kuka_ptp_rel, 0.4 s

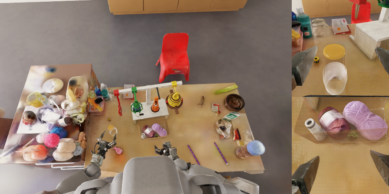R joints -69 37 -25 121 58 -8 39, 312 -94 115, 63 32 -71, 27 -94 -18, 80. L joints 77 -24 16 -104 -39 -35 -25, 400 270 184, 93 -28 -23, -29 -96 0, 85. Camera 32 10 1451, 46 -1 -89, -4 -100 -1

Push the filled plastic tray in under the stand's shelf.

R: PTP_REL {A1 2.43, A2 6.33, A3 0.16, A4 -7.99, A5 2.24, A6 0.18, A7 -2.58}
R: GRIP(80.3)
L: PTP_REL {A1 3.31, A2 -4.29, A3 -3.93, A4 6.89, A5 0.02, A6 -2.21, A7 5.05}
L: GRIP(85.9)
